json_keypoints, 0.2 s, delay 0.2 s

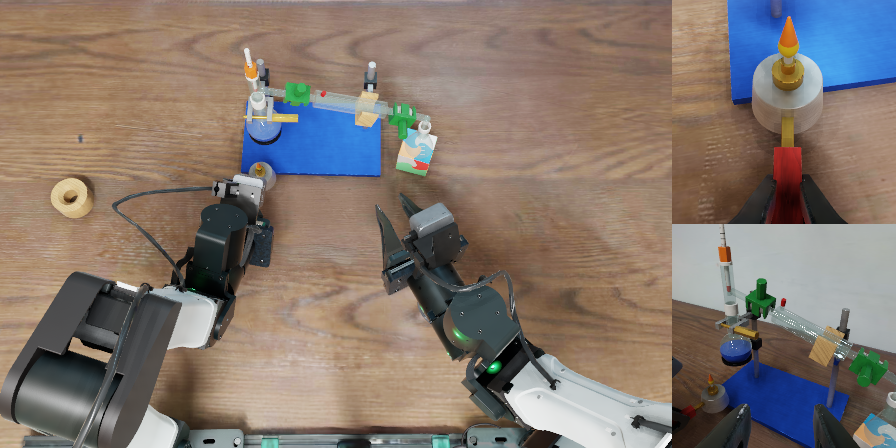R 290 -43 208, 90 44 -5, 44 -90 0, 31. L 351 152 40, 78 -16 -60, -20 -98 -1, 12. Camera 31 33 906, 32 -1 -95, -1 -100 1
{"right": {"points": [182.9, -96.2, 214.4, 279.0, -20.3, 207.7, 301.6, -66.0, 208.0]}, "left": {"points": [256.9, 171.0, 112.2, 347.8, 136.7, 40.1, 354.2, 168.0, 40.3]}}

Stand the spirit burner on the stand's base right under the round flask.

{"right": {"points": [183.0, -96.2, 214.3, 279.5, -20.9, 207.5, 301.4, -65.5, 207.8]}, "left": {"points": [268.3, 169.1, 106.5, 358.2, 141.2, 31.5, 362.2, 160.9, 31.6]}}
